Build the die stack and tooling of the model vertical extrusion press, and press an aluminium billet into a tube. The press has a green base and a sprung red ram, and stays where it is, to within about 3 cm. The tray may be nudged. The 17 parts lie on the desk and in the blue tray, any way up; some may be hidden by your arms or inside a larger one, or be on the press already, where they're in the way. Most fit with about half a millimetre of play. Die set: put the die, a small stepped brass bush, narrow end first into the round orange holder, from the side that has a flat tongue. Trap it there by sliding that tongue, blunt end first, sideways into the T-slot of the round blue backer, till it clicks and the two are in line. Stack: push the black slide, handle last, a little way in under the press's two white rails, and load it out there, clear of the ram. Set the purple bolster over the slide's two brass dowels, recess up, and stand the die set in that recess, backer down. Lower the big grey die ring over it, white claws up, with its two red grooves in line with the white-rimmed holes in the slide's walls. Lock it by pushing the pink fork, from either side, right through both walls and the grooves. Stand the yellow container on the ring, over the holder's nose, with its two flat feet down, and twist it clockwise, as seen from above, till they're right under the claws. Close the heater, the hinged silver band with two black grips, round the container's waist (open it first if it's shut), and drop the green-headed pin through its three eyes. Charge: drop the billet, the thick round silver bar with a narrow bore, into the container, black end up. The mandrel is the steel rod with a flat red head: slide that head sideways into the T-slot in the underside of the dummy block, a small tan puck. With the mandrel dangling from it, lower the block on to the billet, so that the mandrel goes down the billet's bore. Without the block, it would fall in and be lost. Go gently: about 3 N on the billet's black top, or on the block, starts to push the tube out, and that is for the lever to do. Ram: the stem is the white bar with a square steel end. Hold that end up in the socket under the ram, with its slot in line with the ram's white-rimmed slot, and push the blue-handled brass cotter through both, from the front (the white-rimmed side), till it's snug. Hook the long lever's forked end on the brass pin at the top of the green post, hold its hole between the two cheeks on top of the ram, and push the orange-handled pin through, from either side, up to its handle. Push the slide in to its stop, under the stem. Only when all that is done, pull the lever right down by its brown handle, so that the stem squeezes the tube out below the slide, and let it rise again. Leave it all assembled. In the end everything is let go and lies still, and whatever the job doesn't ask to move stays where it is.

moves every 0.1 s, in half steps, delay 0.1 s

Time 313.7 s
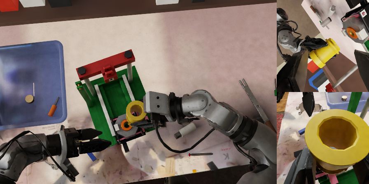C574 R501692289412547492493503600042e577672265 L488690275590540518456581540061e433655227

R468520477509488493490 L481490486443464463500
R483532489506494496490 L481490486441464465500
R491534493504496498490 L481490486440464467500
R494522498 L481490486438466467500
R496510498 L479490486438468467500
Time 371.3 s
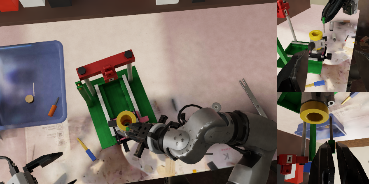C574 R500677278437571529460502408009e568657273 L471671259587517547547501412060e442667190

R494498500
R494498500
R494498498
R494498500
R494498498
R494498500
R494498500
R494498498
R494498498
R494498500
R494498500
R494498498
R494498498
R494498498
R494498500
R494498500
R496498500
R496498500
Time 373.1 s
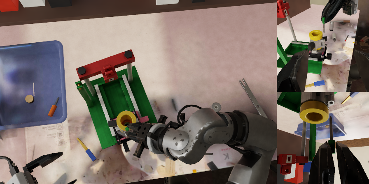C574 R500677278436571529460502408009e568657273 L471671259587517547547501412060e442667190

R496498500
R496498500
R496498500
R496498500
hold
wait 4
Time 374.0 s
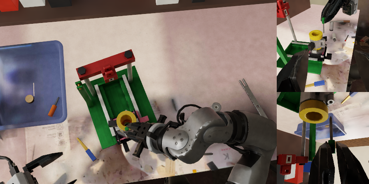C574 R499676278436571529460501409009e567657273 L471671259587517547547501412060e442667190

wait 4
R500504500
R498510500
R500510498
R500512498
R500510500
R500510502502500500492
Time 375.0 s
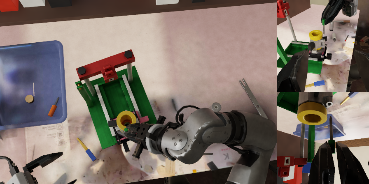C574 R499678277436571528460501408009e567658273 L471671259587517547547501412060e442667190

R500510500
R500512500
R500512498
R500512500
R500510500502502502492
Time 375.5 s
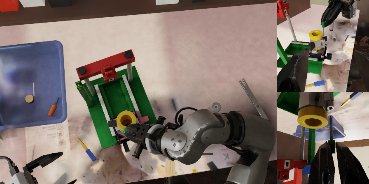C574 R499680278436571529460502408009e567660273 L471671259587517547547501412060e442667190

R500510500
R500510498
R500508500
R500508500
R500508500
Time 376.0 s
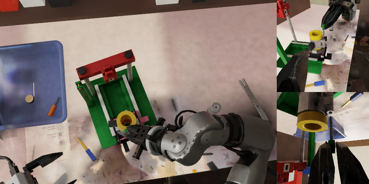C574 R499682278436570530460502408009e568662273 L471671259587517547547501412060e442667190

R500506500
hold
hold
hold
R500504500
R500504498
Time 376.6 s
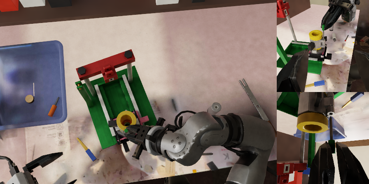C574 R499682278436570530460502408009e568663273 L471671259587517547547501412060e442667190

R500506498
R500504500
R502506500
R502506500
R502506500
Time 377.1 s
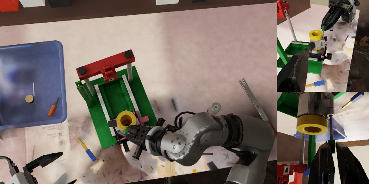C574 R499683278436570530459502409009e568663273 L471671259587517547547501412060e442667190

hold
R500506500
R500510498
R500512498
R502510498
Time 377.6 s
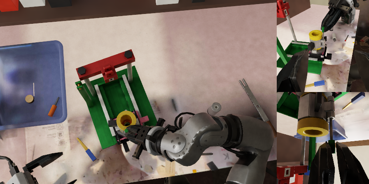C574 R499684278436570530459502409009e568665273 L471671259587517547547501412060e442667190

R502510500
R502510500
R500510500
R500510498
R502510498
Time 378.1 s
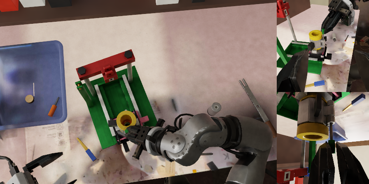C574 R499686278435570530459502409009e568666273 L471671259587517547547501412060e442667190

R502510498
R502510498
R502510500
R502508500
R500504498
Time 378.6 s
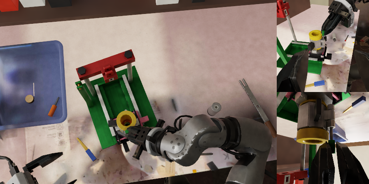C574 R499688278436570530459502409009e568668273 L471671259587517547547501412060e442667190

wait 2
R500502498
R498502500
R498502500500500500514
R500502500500500500514
R502502500500500500512
hold
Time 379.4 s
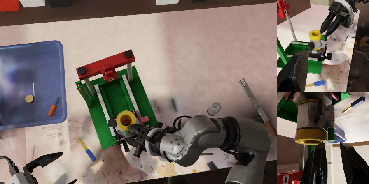C574 R499688278435570530459502409021e568668273 L471671259587517547547501412060e442667190

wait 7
R502496498
R504492496
R511482493
R513474489
R509478491
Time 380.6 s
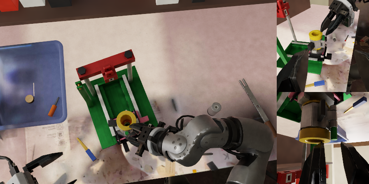C574 R501686278436570532458503409021e569666272 L471671259587517547547501412060e442667190

R507478491
R511476491
R515470489
R509480491
R503490492
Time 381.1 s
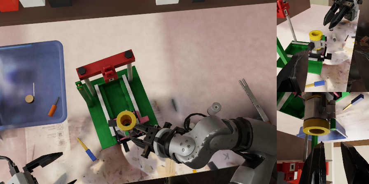C574 R503681276436570532459503409021e572663271 L471671259587517547547501412060e442667190

R498498496
hold
hold
R506482494
R513466491
R527464494496506500532
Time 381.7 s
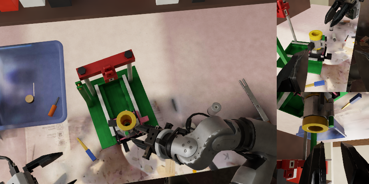C574 R504679276436570532459504409021e574660270 L471671259587517547547501412060e442667190

R532470499492512499532
R544492507486524499520
R549506514482530499500
R562526523476542496500
R572534528474550496500
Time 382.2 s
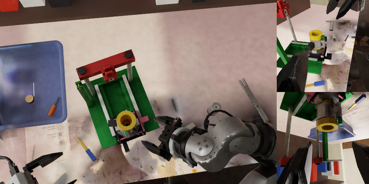C574 R515677278444574537443497418053e581656263 L471671259587517547547501412060e442667190

R582540533470556494500
R585542535470560494500
R587542537471562492500
R591546539471564490500
R591546539471564488500
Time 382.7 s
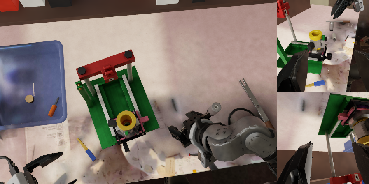C574 R531686286465584541415489448053e588656255 L471671259587517547547501412060e442667190

R593548538471566486500
R591546535473566486500
R591546535473564484500
R584544531475556484500
R574544526477550486500
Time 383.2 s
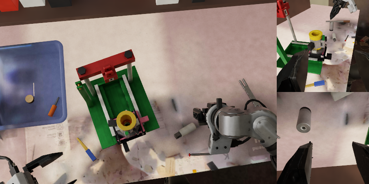C574 R552696296496595532400496498053e589657253 L471671259587517547547501412060e442667190

R555548520485536491500
R539556517491526493500
R523552514496514496500
R511542511500508498500
R506524506
